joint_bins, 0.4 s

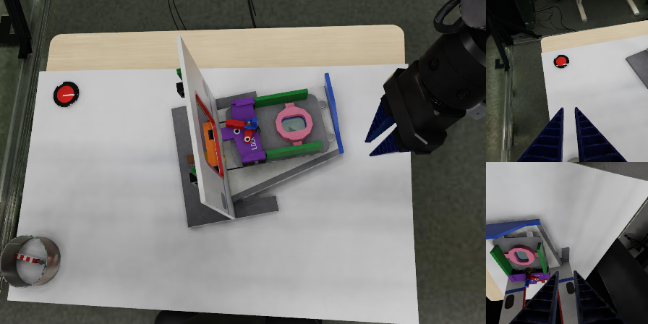R joints -45 -60 35 -64 -96 94 -5, 323 -311 190, -26 36 -90, -96 -22 19, 22. L joints 36 76 -9 -138 179 -32 -154, 285 322 203, 70 -12 -71, -18 -98 -1, 17. Camera 155 -203 856, 21 13 -97, 3 -99 -13

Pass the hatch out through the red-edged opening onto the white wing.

done
